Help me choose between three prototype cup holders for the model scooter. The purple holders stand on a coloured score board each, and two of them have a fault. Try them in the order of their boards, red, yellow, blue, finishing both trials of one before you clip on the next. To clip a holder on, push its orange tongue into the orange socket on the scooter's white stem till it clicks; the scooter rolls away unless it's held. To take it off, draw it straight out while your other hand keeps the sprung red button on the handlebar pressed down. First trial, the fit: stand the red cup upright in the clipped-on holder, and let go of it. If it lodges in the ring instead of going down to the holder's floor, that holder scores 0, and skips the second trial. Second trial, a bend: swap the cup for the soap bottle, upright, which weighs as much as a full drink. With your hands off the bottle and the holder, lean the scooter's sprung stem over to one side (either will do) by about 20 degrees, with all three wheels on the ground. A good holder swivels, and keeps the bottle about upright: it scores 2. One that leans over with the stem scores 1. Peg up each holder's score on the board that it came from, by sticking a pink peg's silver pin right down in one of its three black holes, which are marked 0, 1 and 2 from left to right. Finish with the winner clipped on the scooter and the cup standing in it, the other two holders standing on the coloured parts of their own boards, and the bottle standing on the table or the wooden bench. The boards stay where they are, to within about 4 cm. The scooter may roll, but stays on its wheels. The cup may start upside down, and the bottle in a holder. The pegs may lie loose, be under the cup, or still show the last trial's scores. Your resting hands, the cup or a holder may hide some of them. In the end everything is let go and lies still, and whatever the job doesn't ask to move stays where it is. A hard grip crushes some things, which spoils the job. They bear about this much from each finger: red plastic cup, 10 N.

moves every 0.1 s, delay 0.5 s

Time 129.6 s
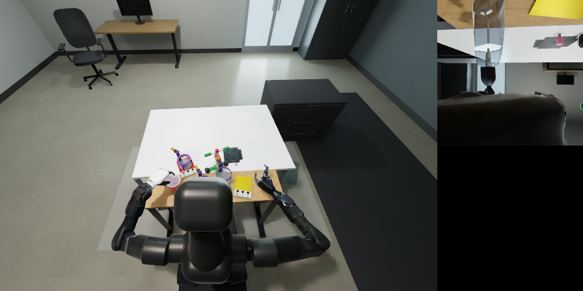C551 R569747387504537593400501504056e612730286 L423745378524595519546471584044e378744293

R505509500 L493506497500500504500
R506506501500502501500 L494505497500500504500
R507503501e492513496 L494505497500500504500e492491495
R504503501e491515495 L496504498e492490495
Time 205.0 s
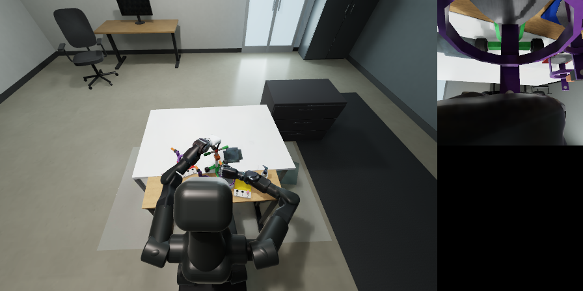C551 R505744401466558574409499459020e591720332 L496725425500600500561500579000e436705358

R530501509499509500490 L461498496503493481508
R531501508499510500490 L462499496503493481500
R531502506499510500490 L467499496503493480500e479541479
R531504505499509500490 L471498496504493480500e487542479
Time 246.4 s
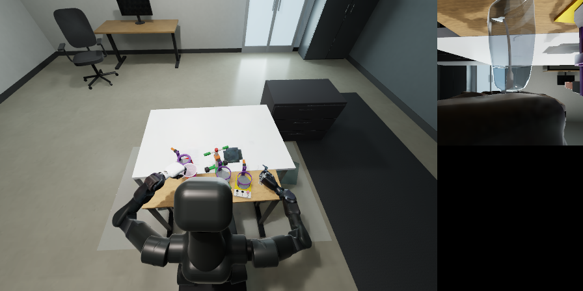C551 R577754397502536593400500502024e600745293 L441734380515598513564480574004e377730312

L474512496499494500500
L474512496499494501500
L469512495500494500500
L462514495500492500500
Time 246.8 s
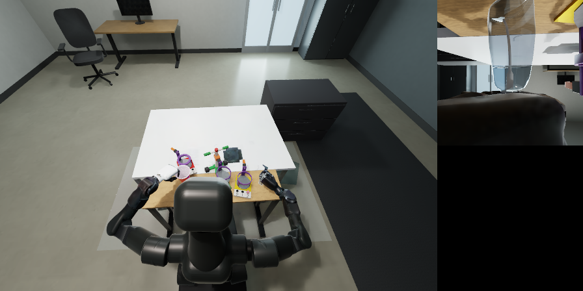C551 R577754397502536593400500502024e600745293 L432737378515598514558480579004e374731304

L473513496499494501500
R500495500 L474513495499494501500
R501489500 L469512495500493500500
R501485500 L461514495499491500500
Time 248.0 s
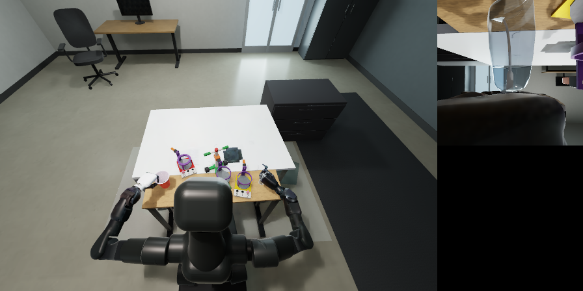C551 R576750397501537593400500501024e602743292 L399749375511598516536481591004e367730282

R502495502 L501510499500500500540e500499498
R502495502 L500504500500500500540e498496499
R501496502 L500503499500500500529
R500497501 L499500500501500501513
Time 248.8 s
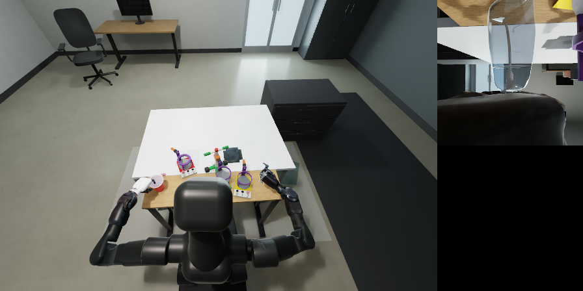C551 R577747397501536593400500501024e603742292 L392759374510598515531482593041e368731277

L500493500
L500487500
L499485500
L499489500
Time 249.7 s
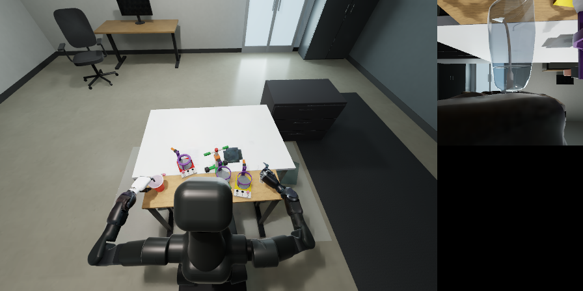C551 R577747397501536593400500501024e603742292 L391755374510598517531481593044e366729277

L500492500e495490501
L500496500
L501498500
hold
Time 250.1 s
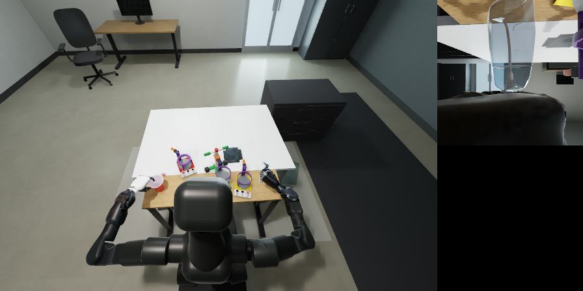C551 R577747397501536593400500501024e603742292 L391752374510598516531481593044e365727277

hold
hold
hold
R493487498500498500490 L509494507501501496500
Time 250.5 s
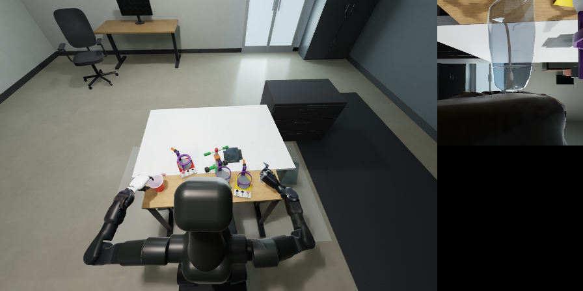C551 R577747397501536593400500501024e603742292 L391751373510598516531482593044e365726278

R486475495500495500490 L517488514502501491500
R482468493501493499490 L522483521503501487500
R484468494501494498490 L525483522503501486500
R487472496501495499490 L522485520503501488500
R485472496501494499490 L523484520503501488500
R484472496500494499490 L524484521503501486500
R484473496501495499490e511479506 L524485520503502487500
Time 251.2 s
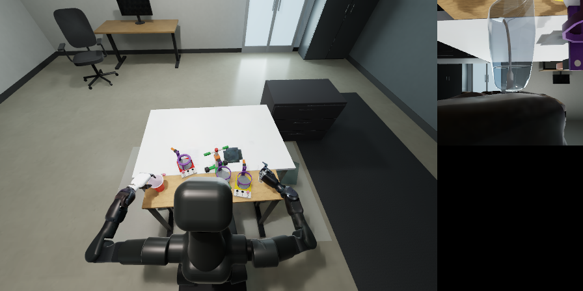C551 R572739395496536593400499496024e605739292 L398745379522596519530475592044e366728282

R481475497501495499490e510478508 L524485520503502487500
R477477496501494498490 L525484522503501486500
R478479497501494498490 L524485520503501487500
R474483499501494499490 L526486519503501487500
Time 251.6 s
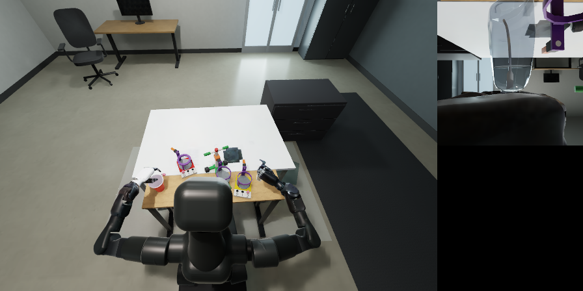C551 R567730393489537592401499489024e608735294 L406739385537590522526467591044e369732289

R470487500500495499490e501486516 L529486520504500486500
R470489500500495500490e501484516 L528487518504500487500
R469491500501494498490 L530490517503499486500
R469492504502496499490 L532492517503497485500
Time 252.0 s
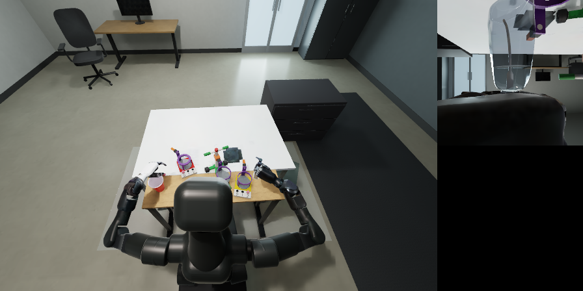C551 R559721392483536592402499482024e610729297 L415734392553582523522461589044e375737298

R469495503501496499490 L532494514503498487500
R466500502500495500490e491497520 L535496512503498488500
R464501503501495500490e490495521 L536496513503496487500
R467499503501495500490 L536497511503497488500
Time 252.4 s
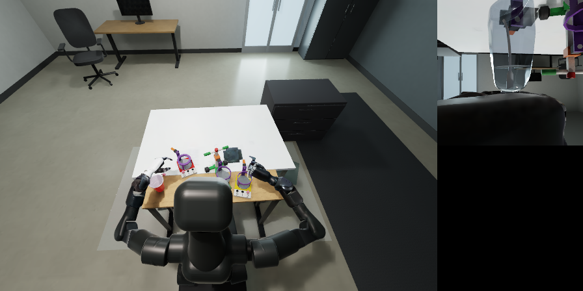C551 R547718392478536590403500476024e610726303 L426728400567568528510453588044e384743305

R466496503501495500490 L538499510503497488500
R464498503501496500490 L538500510503495488500
R465500502501496500490 L537501509503496488500
R464501502501495500490e486497522 L539501508503496488500e554521506
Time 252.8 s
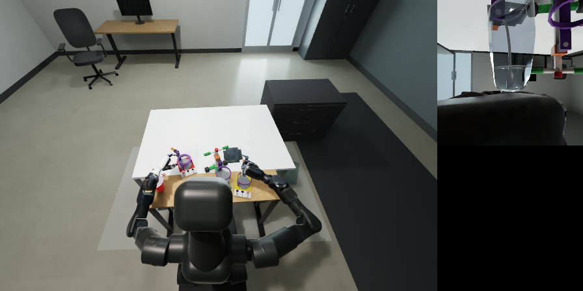C551 R537719394474537589404500472024e607725308 L436727404576556534498450587044e394750310

R465501502500495500490e486494522 L537500510502495488500e558519505
R469499503501495500490 L535500509501496487500
R479496503501497501490 L523501506501498492500
R482498503 L518501505501498494500
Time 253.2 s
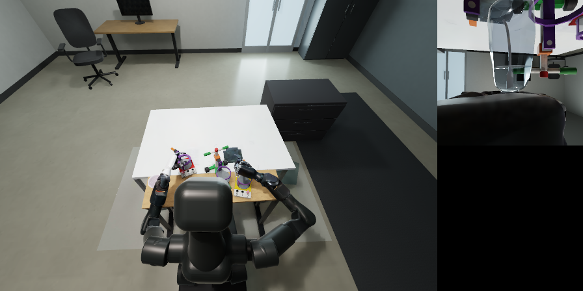C551 R526718395470536588405500468024e603725315 L450727407581543541485448584044e409757312

R483501503500498499490e492495512 L515501505501497494500e533505500
R483502502e493493512 L518501504501498494500e536505500
R486499502 L517501504501499495500
R489497502501499500490 L513501504500499496500
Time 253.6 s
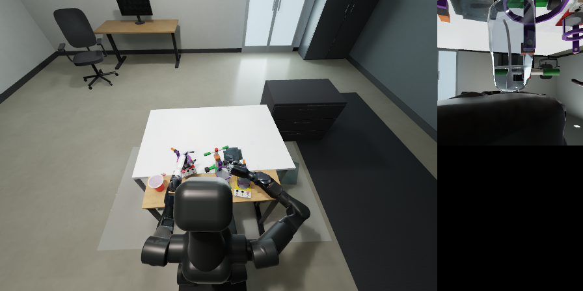C551 R516719395465536586407500463024e599725321 L462727410584530546474449582044e426763313

R489499502 L509500503500498497500
R490501502501498500490 L509500502501498497500e523501499
R490502502 L509501503501499497500e524501499
R490501501e496495507 L510501503500500496500
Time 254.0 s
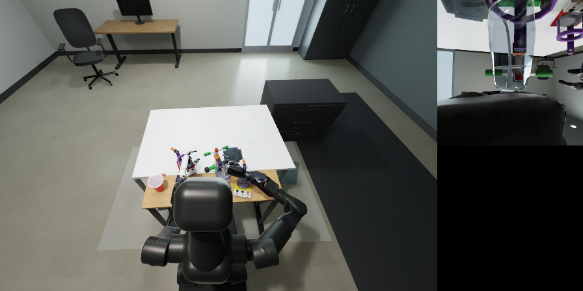C551 R511719396464536586408501461024e596724325 L467727412584524549467450580044e436764313

R491501500e498493506 L509502502
R495499501 L505501501
R498498501 L502501500
hold
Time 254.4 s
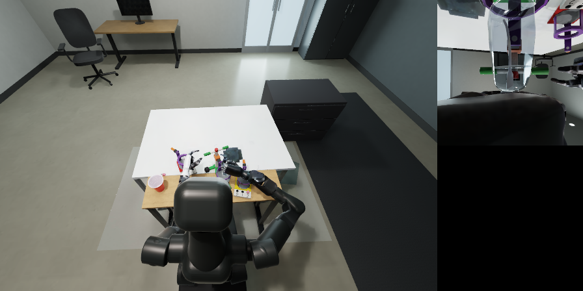C551 R508720397463536586408500460024e595724327 L470726413583519552462451578044e442764313

hold
hold
hold
hold
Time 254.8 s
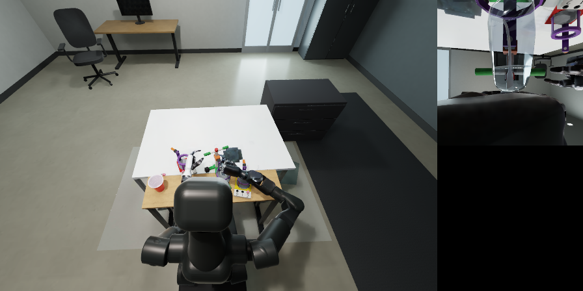C551 R506720397462536585409500459024e594723328 L471727413584519552462452579044e445764313

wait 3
R500507499
R500515498
R500522497
R499526498
R499532497
R498538497
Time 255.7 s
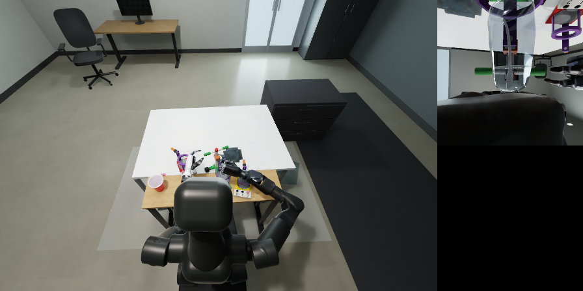C551 R506719397462535586409501460024e594724327 L471727413583519552462451579044e445764313

R498538497
R498534497
R499524497
R498517497
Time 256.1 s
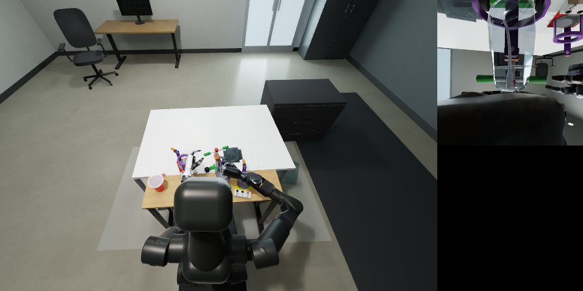C551 R506727397463534587408501460024e593728326 L471727413583519552462451579044e445764313

R498510497499499501540
R498506497499499501540
R497503497500498501529
R498505497499499500509
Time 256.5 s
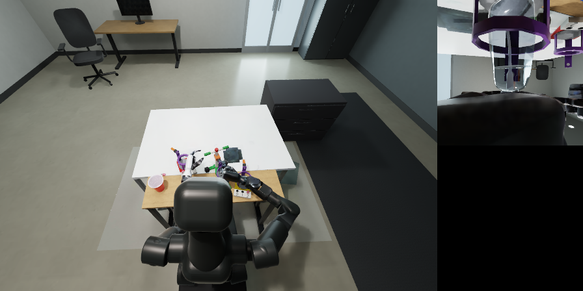C551 R507739397464535586408501461024e591733324 L471727413583519552462451579044e445764313

R498505497499499499505
R499505498
R500504499
R500503499
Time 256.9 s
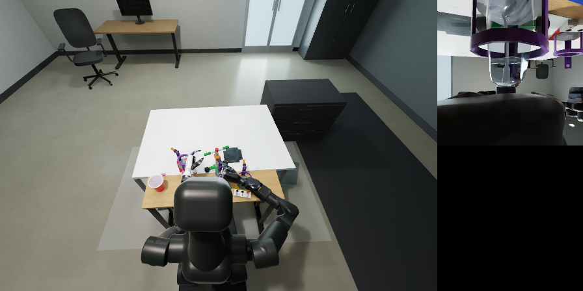C551 R506739397462534586408500460054e590734323 L471727413583519552462451579044e445764313

R502498490
R505494482
R510488476
R515486476
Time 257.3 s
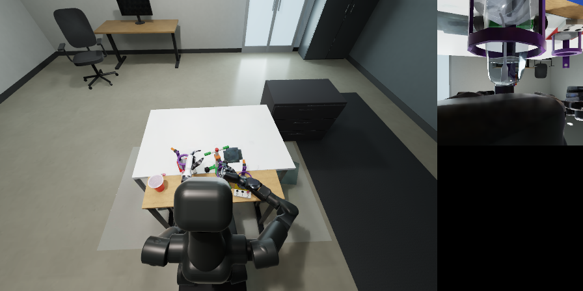C551 R506740397462534586409500460057e590734323 L471727413583519552462451579044e445764313

R515486479
R514487483e517494485
R510493491e510498490
R506498497
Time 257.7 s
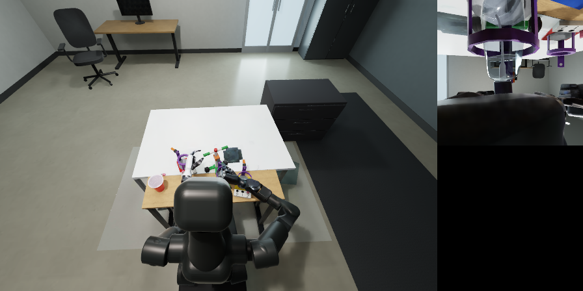C551 R506737391461534585409500458057e593733321 L471727413583519552462451579044e445764313

R503502500
R502500501
R502500501
hold
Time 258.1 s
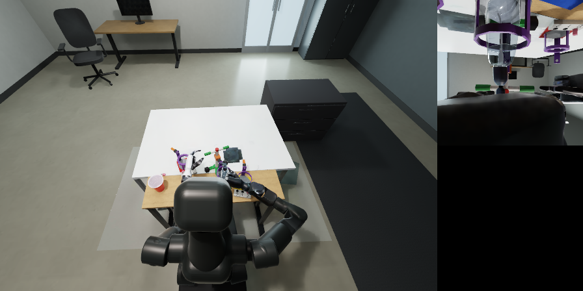C551 R509732384461533586409501458057e598731317 L471727413583519552462451579044e445764313

hold
hold
hold
L510500505500499501500
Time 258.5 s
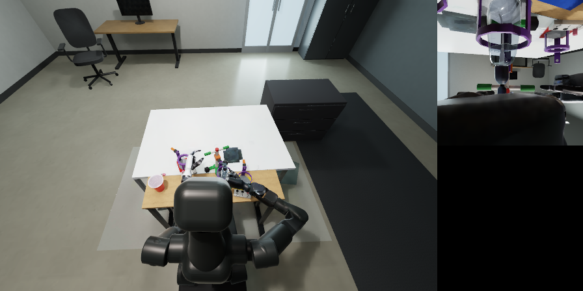C551 R510732384461534586409501459057e599731316 L471727413583519552462451579044e446764313

L520501510499499502500
L527502512
L527502513
L516502508500501500460
L508499503500501500460
L502498500501500500476
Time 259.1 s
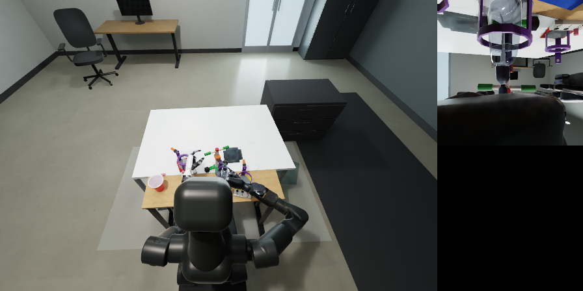C551 R510732384462534586409500459057e599731316 L474728415582521553462451579044e447764314

L500499500501500500486
L500499500501500500486
L500498500500500500486
L493502497502500496490
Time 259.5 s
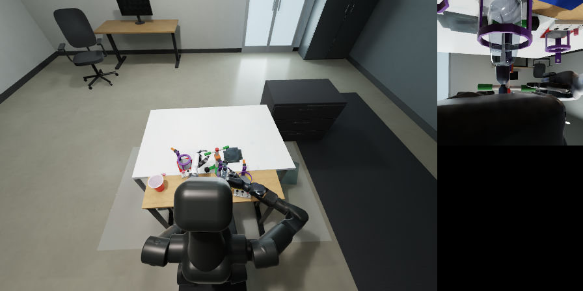C551 R510732384462534586409500459057e599731316 L481729418583521552463452579019e451762316

L488505494503500493490
L483507493504499492490
L483508493504499492490
L483509493504499491490
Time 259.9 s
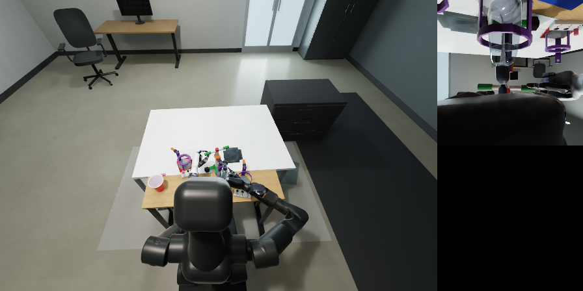C551 R510732384462534586409500459057e599731316 L481729418583520552463451579019e451762315

L483510493503499491490
L483511493503499491490e489506490
L483511493504500491490e486505491
L488508496502500495490
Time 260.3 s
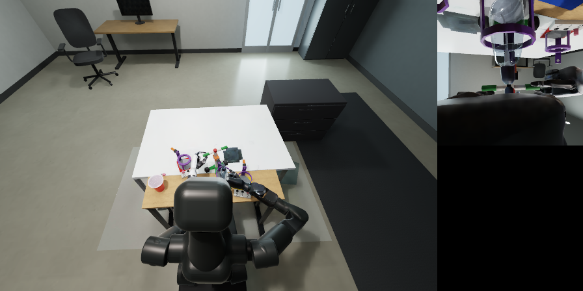C551 R510732384462534586409500459057e599731316 L477731416585510552458451577019e450764313

L490508496501499496490
L489508496502499495490
L488508496502499495490e489503495
L491506498501499497490e488502498
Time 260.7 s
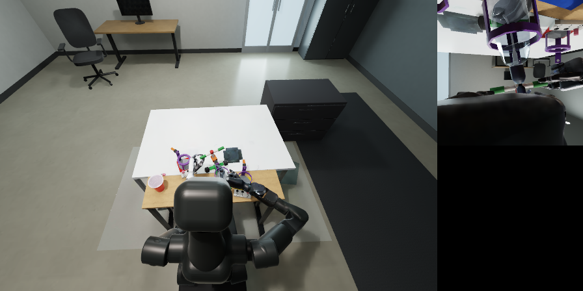C551 R510732384462534586409500459057e599731316 L471734413585495552452453574019e448766309

L492506498501499498490
L491506498501499497490
L490507497501499496490
L489507497501499496490
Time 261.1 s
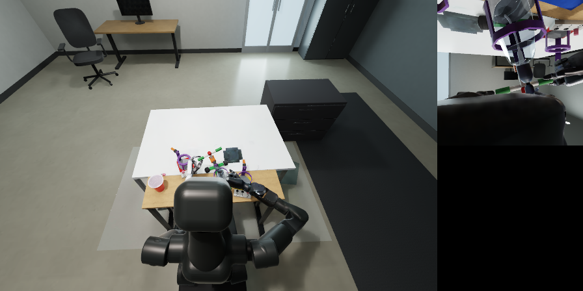C551 R510732384462534586409500459057e599731316 L469735411585489552449454573019e446767308

L490507498501499497490e490501498
L492505499e490501499
L494504500
L494503500
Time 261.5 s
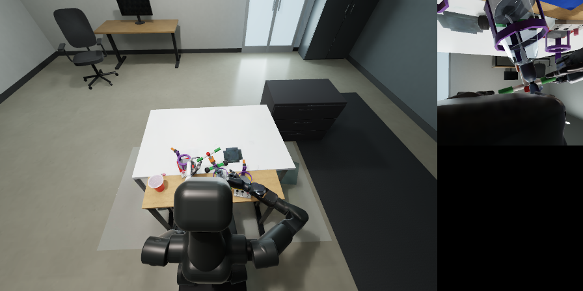C551 R510732384462534586409500459057e599731316 L468736411584485552448454572019e444767307

L494503500
L495503500
L494503500
L495503500
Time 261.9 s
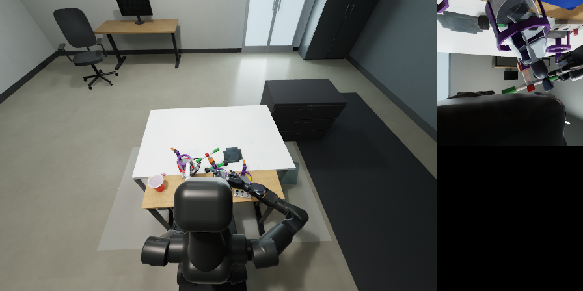C551 R510732384462534586409500459057e599731316 L467737410584482551446454571019e443767307

L496502501
L497501501
L497501501
L498500500
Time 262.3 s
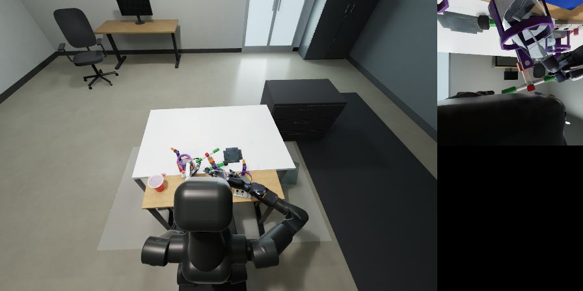C551 R510732384462534586409500459057e599731316 L466737410584482551447454571019e442767307

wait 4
L505495503498500503490
L512491505496500506490
L517487505496501509490
L520486504497502509490
L521486505497502509490
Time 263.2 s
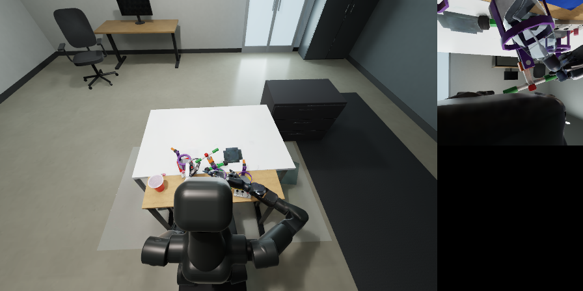C551 R510732384462534586409500459057e599731316 L466738410584482552446455571019e442767307

L522486506496502510490
L523486506496503510490
L523487506497503509490
L522488506498502509490
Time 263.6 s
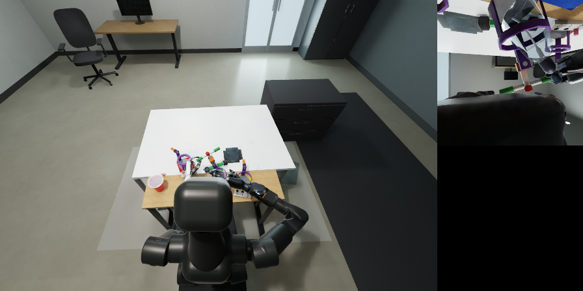C551 R510732384462534586409500459057e599731316 L469735412584494554449454573019e442767309

L522488505497503509490
L520490504498503507490
L517492502499503505490
L514494500500503503536
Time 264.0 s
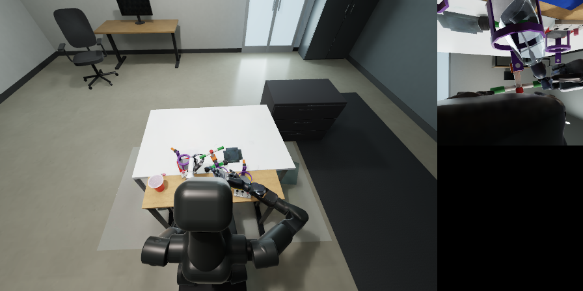C551 R510732384462534586409500459057e599731316 L474732415583509555455453576019e443765313

L512495499501503502536
L511496498501503501523
L510497498501503501505
L510497498501503501500
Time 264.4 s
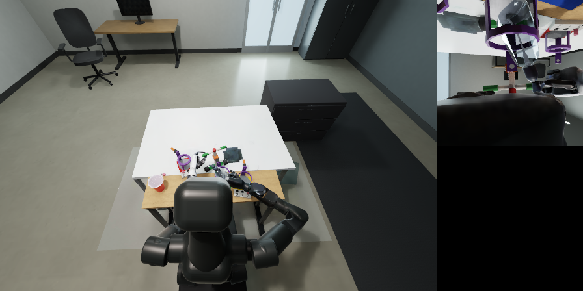C551 R510732384462534586409500459057e599731316 L477730417582516554458453578019e443763315

L510497498
L509498498
L498496495
L490496493
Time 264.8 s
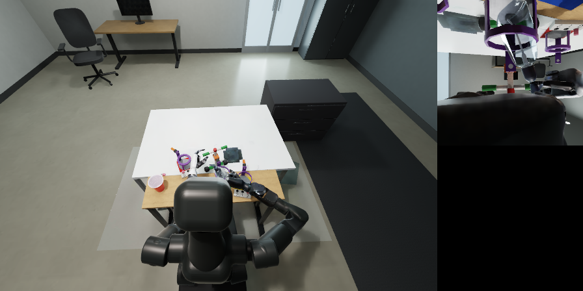C551 R510732384462534586409500459057e599731316 L478730417582517554459453578044e443763316

L485496493
L486500496e503503494
L487495494e505503494
L485489491
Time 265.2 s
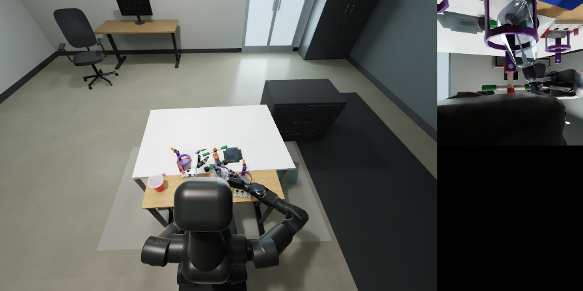C551 R510732384462534586409500459057e599731316 L480728416584517552461451578044e443763316

L490491493
L495497497
L498502500
hold
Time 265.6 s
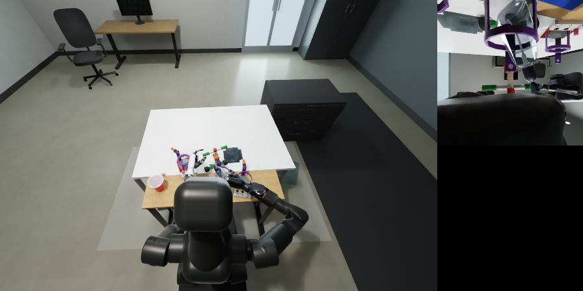C551 R510732384462534586409500459057e599731316 L474727415583518552462451578044e441763315

hold
hold
hold
hold
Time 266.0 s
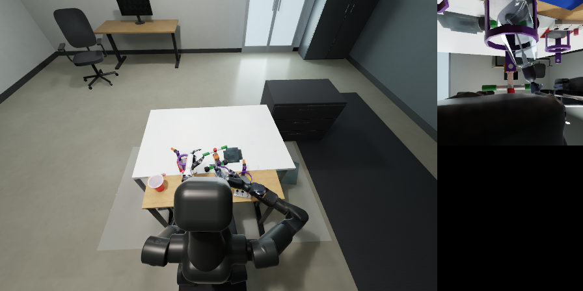C551 R510732384462534586409500459057e599731316 L472724413584517552461451578044e440764315

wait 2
R491503501500501496500 L492503501499501505500
R483506503500501492500 L484506501498502510500
R474507503501501489500 L472507502498502516500
R468504505503501488500 L467508502498503519500e464493504
R467503505503500489500 L464509503498503521500e463491504
R467503506503499490500 L463507504499503520500
R475503512502499493500e481484527 L463508504499503521500
R482504519501499497500e485483524 L462509505498503521500
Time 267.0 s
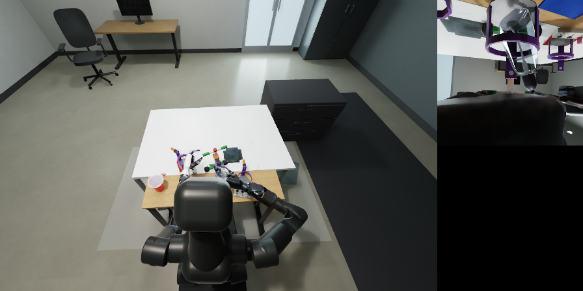C551 R507736386469540586408509463057e597731319 L467727413583528549469449581044e433763315

R491503525 L466511504498503521500
R493503524 L467511503498502522500e469483502
R493503512501499500460 L470512501498501522500e474485501
R494501504501499500460 L473512501498500520500
